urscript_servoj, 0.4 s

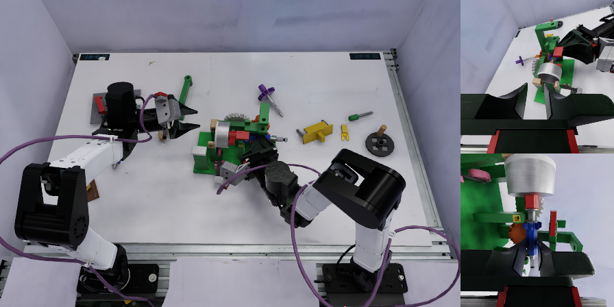R joints 50 108 28 72 24 -80, 351 -52 116, 89 43 -14, 18 -7 98, 21. L joints -8 89 50 16 65 41, 371 114 193, 27 -95 -17, -93 -20 -32, 34. Camera -155 3 955, 48 2 -88, 0 -100 -2
servoj([0.8665, 1.8827, 0.4966, 1.2569, 0.4198, -1.3976]) # right
rq_move(190) # right
servoj([-0.1333, 1.5611, 0.8713, 0.2809, 1.1295, 0.7221]) # left
rq_move(150) # left

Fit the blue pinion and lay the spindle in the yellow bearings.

servoj([0.8781, 1.8182, 0.5014, 1.1471, 0.4327, -1.3998]) # right
rq_move(255) # right
rq_move(149) # left
